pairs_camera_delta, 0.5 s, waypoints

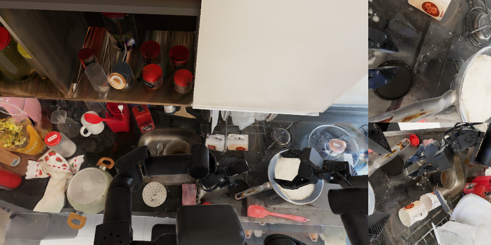R 364 181 939, -59 8 80, 42 -82 39, 103. L 235 262 1105, 50 21 84, 31 86 -40, 27. Camera 1197, 1 -43 -90

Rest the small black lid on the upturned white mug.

R: position x=+0 y=+0 z=+0 | L: position x=+20 y=+19 z=+41 rotation rx=-0.2 ry=+0.3 rz=+0.9 grip=+1
